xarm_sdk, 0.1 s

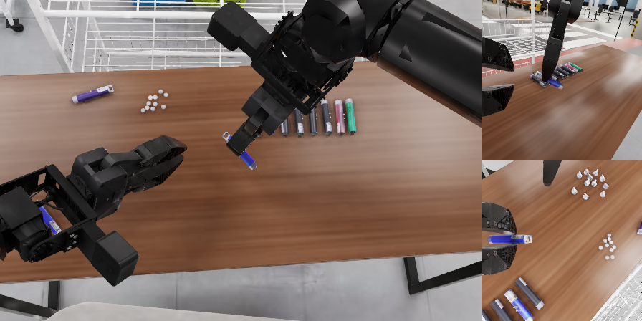R 452 -63 117, -9 32 -94, 72 -63 -28, 13. L 427 31 153, 48 -72 -50, -41 31 -85, 19. Camera 145 -10 901, 34 -6 -94, -6 -100 5
right.set_servo_cartesian([451.9, -63.1, 117.2, -163.3, -10.2, 45.7])
right.set_gripper_position(111)
left.set_servo_cartesian([426.6, 30.6, 153.1, -120.3, -8.5, -141.4])
left.set_gripper_position(165)

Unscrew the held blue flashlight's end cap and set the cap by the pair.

right.set_servo_cartesian([455.8, -55.1, 121.5, -165.0, -14.2, 55.0])
right.set_gripper_position(0)
left.set_servo_cartesian([426.5, 20.6, 153.4, -119.9, -2.5, -145.0])
left.set_gripper_position(170)
